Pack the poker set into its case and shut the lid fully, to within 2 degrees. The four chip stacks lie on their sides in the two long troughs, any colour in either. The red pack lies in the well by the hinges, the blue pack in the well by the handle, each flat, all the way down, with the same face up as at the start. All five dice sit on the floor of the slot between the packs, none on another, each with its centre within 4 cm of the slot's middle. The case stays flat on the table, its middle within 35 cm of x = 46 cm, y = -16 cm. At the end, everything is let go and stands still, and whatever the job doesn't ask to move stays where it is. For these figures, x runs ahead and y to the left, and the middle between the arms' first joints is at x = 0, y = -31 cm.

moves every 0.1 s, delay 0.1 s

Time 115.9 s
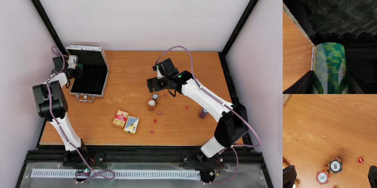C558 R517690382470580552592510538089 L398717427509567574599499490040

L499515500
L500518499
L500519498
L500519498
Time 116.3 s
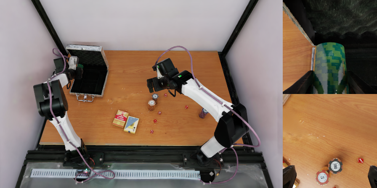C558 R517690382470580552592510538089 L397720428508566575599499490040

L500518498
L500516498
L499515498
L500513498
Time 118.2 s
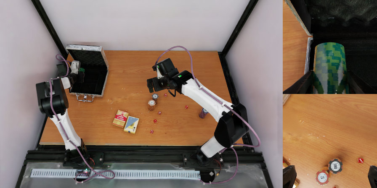C558 R517690382470580552592510538089 L397729427508566575599499490040

hold
hold
hold
hold
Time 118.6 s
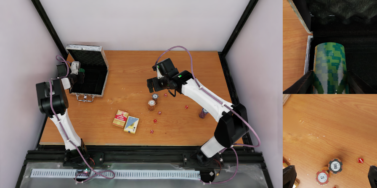C558 R517690382470580552592510538089 L397729427508566575599499490040

hold
hold
L501500500500499500514
L500500500500499500507
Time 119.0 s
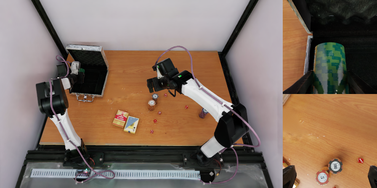C558 R517690382470580552592510538089 L397729427508565575599499490040

L500500500500499500505
L501504496497499499500
L502507494495499499500
L502508493495499499500
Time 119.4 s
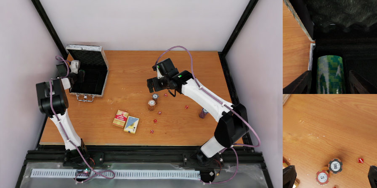C558 R517690382470580552592510538089 L397727429508562578599501489046

L501508493495499499500
L502495490495499499500
L503482487494499499500
L516470479491499499500
L528461471487499500500
L539469468484499500492
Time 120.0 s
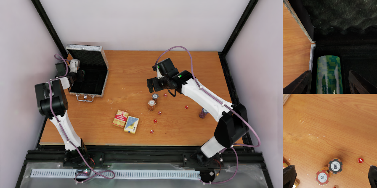C558 R517690382470580552592510538089 L398721427508562578599501489046

L547484467481498500492
L543502468480497500494
L539514466478495500500
L535514465478493501500
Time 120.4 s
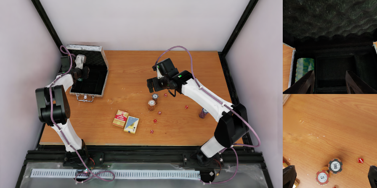C558 R517690382470580552592510538089 L412712423511567573599501485038

L532511466480493502500
L534509466481493502500
L530508468482493503500
L526508470483493503500
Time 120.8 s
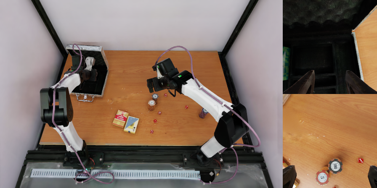C558 R517690382470580552592510538089 L424714417511576564599499485038

L520506473485493503500
L513506476487493503500
L508507478488493504500
L505507481489494504500
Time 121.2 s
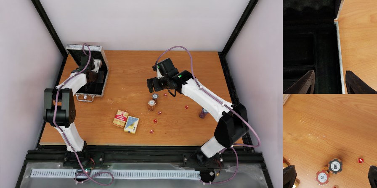C558 R517690382470580552592510538089 L433716413511581557599497485038

L505507482490495504500
L504507484491495504500
L504509483491495504500
L504510483490496504500
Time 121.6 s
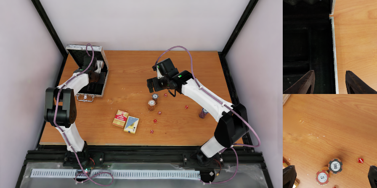C558 R517690382470580552592510538089 L435717411510583555599497486038

L504511483490496504500
L501511483490496504500
L499510485491496504500
L497510486491496504500
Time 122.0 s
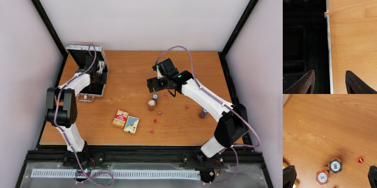C558 R517690382470580552592510538089 L438717411510584554599497487038

L496509486491496504500
L496509486491496504500
L496509486491496504500
L497509487491496504500
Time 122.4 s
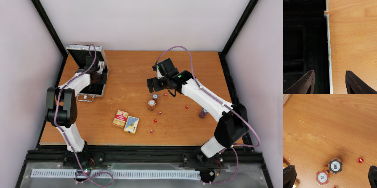C558 R517690382470580552592510538089 L438718410510584554599497487038

L497509487492496504500
L497509488492497504500
L497511487492497503500
L497511487492498503500
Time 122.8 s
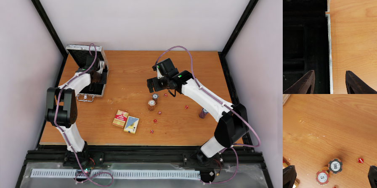C558 R517690382470580552592510538089 L437717410508584553599498488038

L497510487492498503500
L497510488492498503500
L497510488492498503500
L497510488493498503500
L498510488493498503500
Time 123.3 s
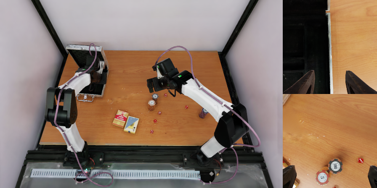C558 R517690382470580552592510538089 L437717410508585553599498488038

L497510488493498503500
L497510488493498503500
L497510488493498503500
L497510488493498503500
L497510488493498503500
L498510489493498503500
L499508491494499502500
L499506494496499501500
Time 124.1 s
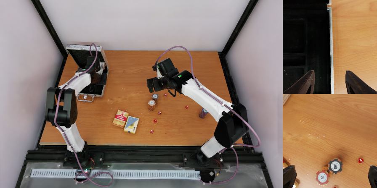C558 R517690382470580552592510538089 L437719408506586550599499490038

L499503497
L499502499
hold
L500508498
L501514498499499500500
L501521498
L501526497
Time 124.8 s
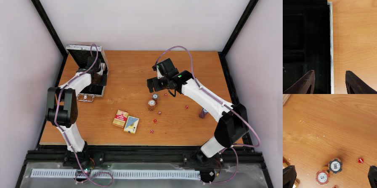C558 R517690382470580552592510538089 L437720407505587548600499490038

L501525497
L500521499
L501516501
L501515501
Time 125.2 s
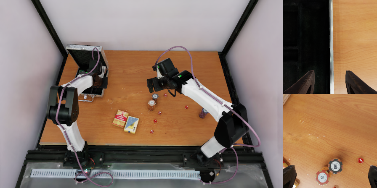C558 R517690382470580552592510538089 L437726406505588547600499491038

L500516499
L500516498
L500516498
L500515499
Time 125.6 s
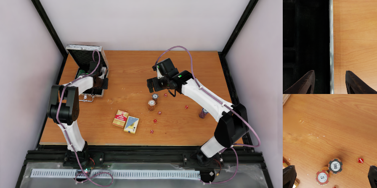C558 R517690382470580552592510538089 L437728407505588548600499491038

L500513499
L500510498
L500508497
L500507497
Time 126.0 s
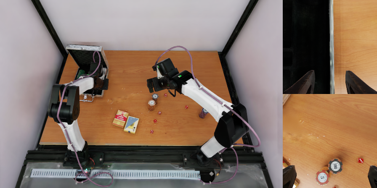C558 R517690382470580552592510538089 L437730407505588548600499491038

L500507497
L500507497
L500507497
L500507497
L500507497
L500507497
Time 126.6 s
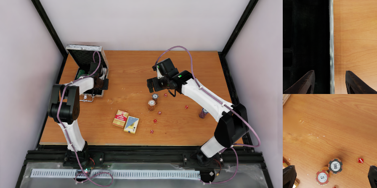C558 R517690382470580552592510538089 L437730407505587548600499491038

L500505498
L500502499
hold
hold
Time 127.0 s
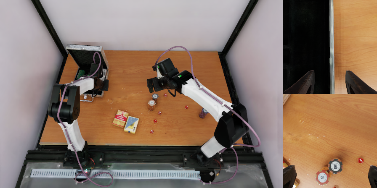C558 R517690382470580552592510538089 L437732406505588548600499491038

L500500500500499500461
L500500500500499500461
L500500500500499500479
L501500499500500500489
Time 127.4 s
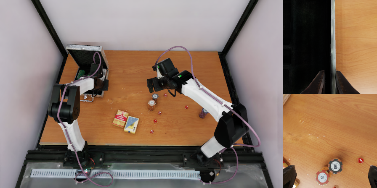C558 R517690382470580552592510538089 L437732407504588548600500491012

L501500499500500500489
L501500499500500500489
L510500495500503500490
L520500492500506500490
L533500486500511500490
L545500481499515499490
L545501479498516498490
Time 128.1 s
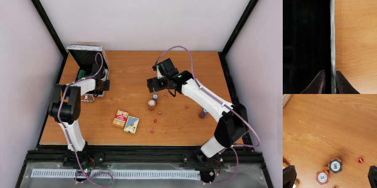C558 R517690382470580552592510538089 L439732406502587549600503491012

L550501476497519497490
L552501475497521497490
L547501475496520497490
L552501473496522497490
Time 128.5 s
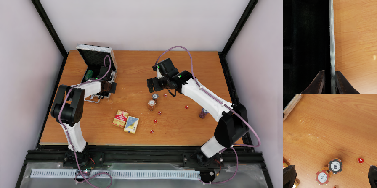C558 R517690382470580552592510538089 L450732403506586550598504480012

L555501471496524497490
L551501472495523496490
L554501471495525496490
L555501470495526497490
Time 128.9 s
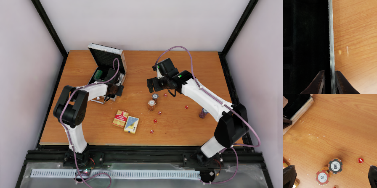C558 R517690382470580552592510538089 L462732399512586549594505468012

L551501472495524497490
L554501472495526496490
L556501472495527496490
L553501475494525496490
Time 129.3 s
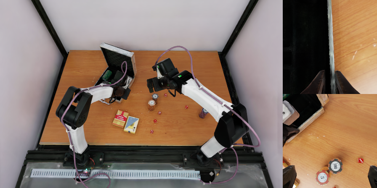C558 R517690382470580552592510538089 L473732394518587547589506454012

L552501476494525496490
L548501478494523496490
L542501479494522496490
L537501480495520496490
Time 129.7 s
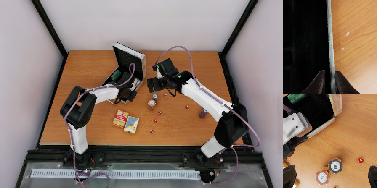C558 R517690382470580552592510538089 L483732391524587543582506443012

L532502481495518497490
L530501481495517497490
L529502482494517497490
L528501482495516497490
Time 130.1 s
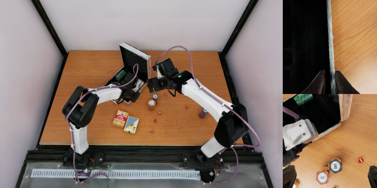C558 R517690382470580552592510538089 L488732390527587541578506438012

L528502483495516497490
L527502482495516497490
L526501483495515497490
L523502484495514497490
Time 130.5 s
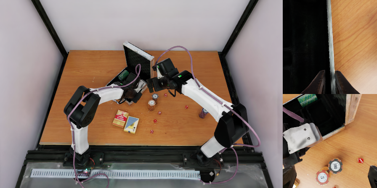C558 R517690382470580552592510538089 L491732389528587540575506434012

L520502484495513497490
L518502485495513497490
L517502485495512497490
L517502485495512497490
L517502485495512497490
L517502485495512497490
L517502485495512497490
L516502486495512497490
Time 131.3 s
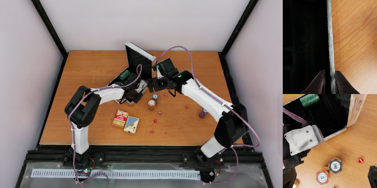C558 R517690382470580552592510538089 L492732389529587539574506433012

L514502486495510497490
L511501488495508497490
L507502490495505497490
L505502492495503497490
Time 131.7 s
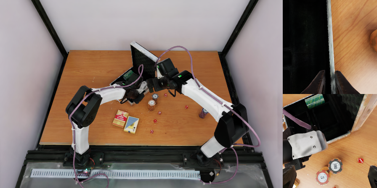C558 R517690382470580552592510538089 L495732387532587537569505427012

L505502492495502497490
L505502492495502497490
L503501494495502497514
L502501496495502497511
L501501498495502497521
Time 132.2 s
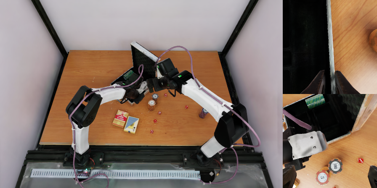C558 R517690382470580552592510538089 L496732387533588535567504426017

L497499503497499498511
R513508497500505499489 L493485497498496497508
R525516494501509499489 L490470492499493498500
R526516494501509498493 L489469492499492498500
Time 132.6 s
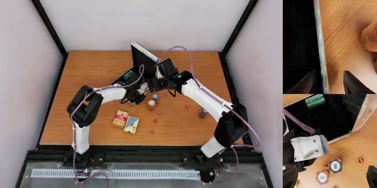C558 R518691381470581551592510538082 L497733385535588531564502423033

R531512495503512499472 L485468480501488497528
R534506500506515500473 L483471470503484496528
R541512498506517500483 L478477462504479496517
R533508499505514500500 L480479481505479496500
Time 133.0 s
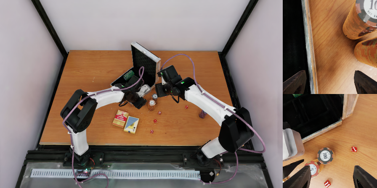C558 R526698377477582552595507530052 L496728375536589529564499424060

R532508501505515499484 L480479488508477495528
R532509501506515499484 L478482489509475495528
R539516498505517499490 L473486479509473496518
R533511499505514499500 L480484487508476495500
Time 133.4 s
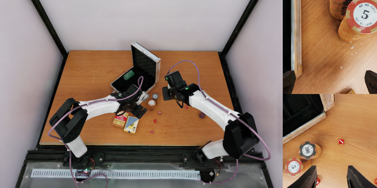C558 R535704375485582555598505519036 L493726363533588533571500430087

R533509501506515499500 L481482490510475494500
R533510501506515499500 L479486490510473494500
R540517497506517498500 L473490480510471495500
R533512499505514499500 L479488488509475495500
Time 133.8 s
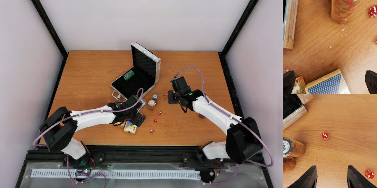C558 R544709373493581558600503508036 L490725352530587540578501438088

R532512499505515499500 L477488490509473494500
R531511501506515499500 L474491490509472495500
R534515498505516498500 L470496485508472496500
R532514498505514498500 L473495485508475496500
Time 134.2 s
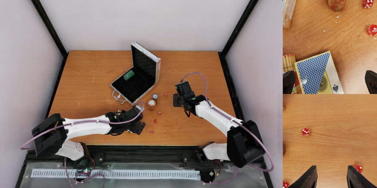C558 R552715372501581559600501496036 L489724342528584546584501446088

R526510500505512498500 L474496495508474496500
R522508502506511499500 L474499501508475497500
R519507502506510499500 L475501504508477497500
R517507502505509499500 L477500505508479497500
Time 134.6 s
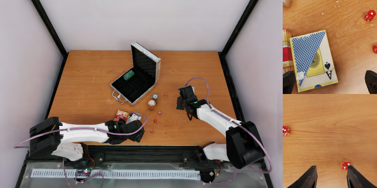C558 R558720370508580559599500487036 L487725334525583550589501455088

R515505502505509499500 L478499507508481497500
R514504502504508499500 L481497509508482497500
R514505501503508498500 L481498509508483498500
R514506500503508498500 L481498509508483498500
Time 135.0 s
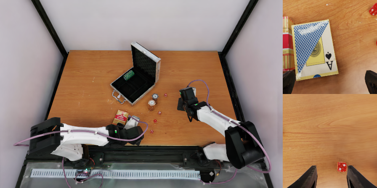C558 R561722370510579560598500483036 L485727331522582552592500461088

R514508500502507498500 L481499509508484498500
R513507499502506498500 L481499512508485499500
R511505500501505498500 L482497514508486499500
R509504500501505498500 L483496516508487499500
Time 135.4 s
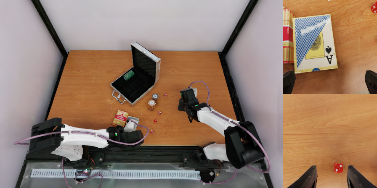C558 R562723370512578561598500480036 L484728329521582553594499465088

R508503500501505498500 L484495516508488499500
R508503500501504498500 L484495516508489500500
R508504500500504498500 L485495516507489500500
R508504500500504498500 L485495515507489500500
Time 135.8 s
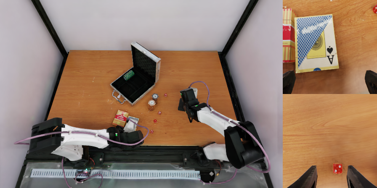C558 R563723370513578561598500479036 L484728329520582554594499466088

R507504499500504498500 L485495515507489500500
R507503500500504498500 L486495515507490499500
R507502500501504498500 L486494515508490499500
R507503500501503499500 L486494516508490499500
